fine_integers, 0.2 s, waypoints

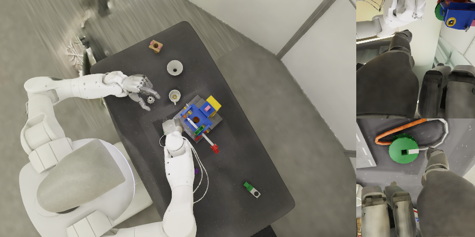R 410 60 69, 0 0 -100, -51 -86 0, 76, tips -58 -54 199, -56 -142 198, -23 -77 97, -4 -81 91, 15 -88 82. L 408 172 286, 34 -93 -16, 69 13 71, 73, tips -54 57 200, -53 143 199, -21 75 100, -1 76 94, 18 83 84. Camera 385 -87 1322, 8 14 -99, 87 -50 0
41031,6041,6865,-30293,8320,1,7558,-5838,-5407,19869,-5590,-14176,19751,-2312,-7744,9671,-356,-8051,9076,1549,-8769,8196,40794,17164,28615,14757,9226,-3105,7279,-5375,5724,20022,-5268,14322,19907,-2059,7542,10046,-103,7610,9421,1816,8282,8445

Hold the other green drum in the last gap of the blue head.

41217,6041,6477,-30259,8342,-40,7785,-5806,-5495,19875,-5585,-14163,19752,-2312,-7745,9670,-355,-8050,9077,1548,-8770,8195,40806,17170,28632,14763,9228,-3110,7576,-5369,5742,20023,-5254,14287,19910,-2058,7541,10048,-101,7606,9426,1816,8282,8445
